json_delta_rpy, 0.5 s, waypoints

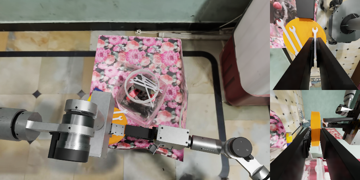R 341 -55 217, 18 98 -2, 1 2 100, 19. L 332 9 254, 1 0 -100, -99 12 -1, 4. Camera 240 -89 917, 31 3 -95, 1 -100 -3

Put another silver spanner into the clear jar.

{"right": {"position": {"x": 0.1, "y": 0.1, "z": -0.2}, "grip": 0.00}, "left": {"position": {"x": 95.6, "y": -71.1, "z": 33.3}, "rotation": {"roll": -20.2, "pitch": -12.2, "yaw": 12.2}, "grip": 0.02}}
